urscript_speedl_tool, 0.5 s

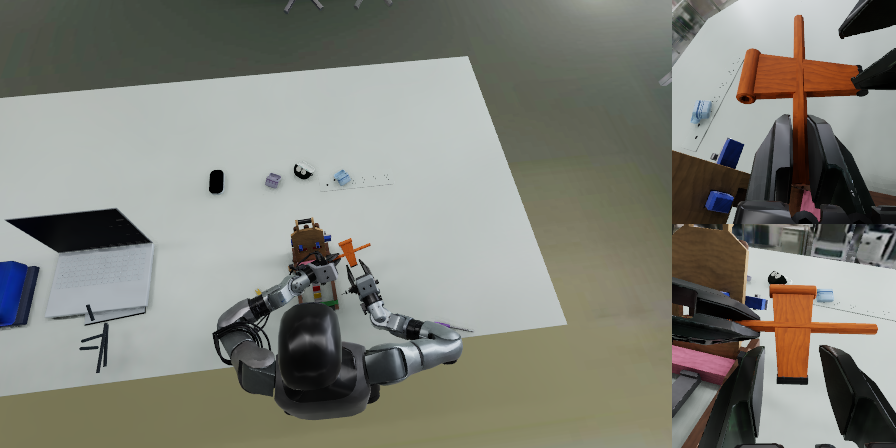R 55 971 257, -39 13 91, 91 -6 40, 35. L 2 980 285, 73 36 57, 35 52 -78, 9. Camera 1083, 0 93 38, 100 0 0

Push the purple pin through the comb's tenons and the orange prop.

speedl(in_tool([-0.015, 0.054, -0.027, -0.40, -0.01, 0.25]), a=5) # right
rq_move(118) # right
speedl(in_tool([-0.076, -0.001, -0.111, -0.03, 0.07, 0.42]), a=5) # left
rq_move(255) # left
